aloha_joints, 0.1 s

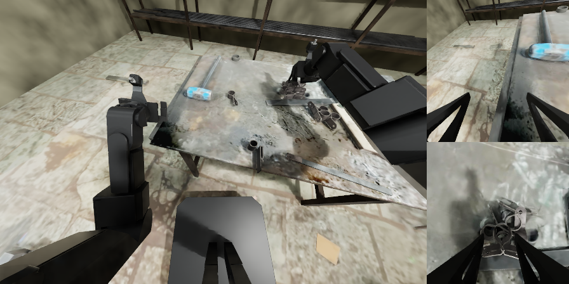R joints -54 35 41 -63 -51 -16 68, 744 -362 68, 49 -2 -87, -6 -100 -1, 55. L joints 10 -12 3 116 5 -2 -70, 569 269 87, 83 8 -56, 0 -99 -15, 99. Torso joints 100. Base. Camera 218 28 420, 49 1 -87, -1 -100 -1
[0.170, -0.204, 0.046, 2.030, 0.085, -0.037, -1.227, 0.99, -0.949, 0.619, 0.716, -1.101, -0.889, -0.280, 1.196, 0.55, 0.100, 0.000, 0.000, 0.000]

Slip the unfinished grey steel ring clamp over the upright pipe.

[0.170, -0.204, 0.046, 2.030, 0.085, -0.037, -1.227, 0.99, -0.980, 0.629, 0.716, -1.122, -0.889, -0.292, 1.205, 0.56, 0.100, 0.000, 0.000, 0.000]
